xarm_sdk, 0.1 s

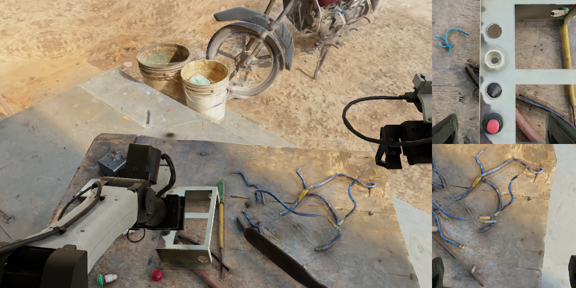R 274 -278 323, 49 0 -87, -3 -100 -2, 98. L 334 152 105, 45 -19 -87, -16 -98 14, 67. Camera -117 72 737, 73 -5 -68, -6 -100 0
right.set_servo_cartesian([274.3, -278.4, 322.9, -178.8, -29.3, -2.3])
right.set_gripper_position(850)
left.set_servo_cartesian([334.4, 151.5, 104.6, 171.0, -27.8, -4.8])
left.set_gripper_position(583)

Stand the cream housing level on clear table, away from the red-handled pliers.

left.set_servo_cartesian([334.5, 151.4, 103.4, 170.9, -27.8, -4.9])
left.set_gripper_position(570)
